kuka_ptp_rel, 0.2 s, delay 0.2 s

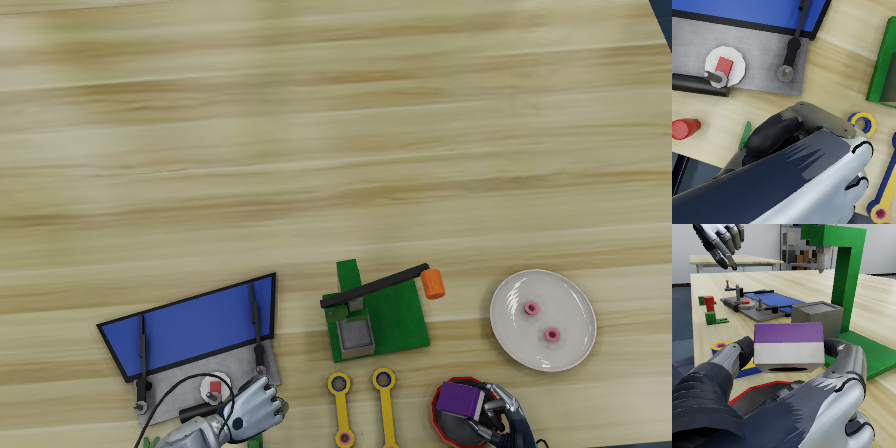R joints 13 -66 58 7 19 -62 -44, 176 -159 105, 39 92 -1, 92 -39 2, 46, tips 15 67 138, 16 126 135, -1 78 86, -15 79 84, -29 84 78. L joints -13 117 -54 -38 53 -3 32, 191 173 135, 29 5 -96, 37 -93 6, 28, tips -6 78 133, -8 120 132, 4 82 83, 18 84 81, 32 88 73. Camera 71 45 1030, 43 0 -90, -5 -100 -2

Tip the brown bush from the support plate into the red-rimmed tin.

R: PTP_REL {A1 0.03, A2 -0.05, A3 0.01, A4 -0.12, A5 -0.08, A6 0.05, A7 -0.12}
R: GRIP(0.0)
L: GRIP(31.9)
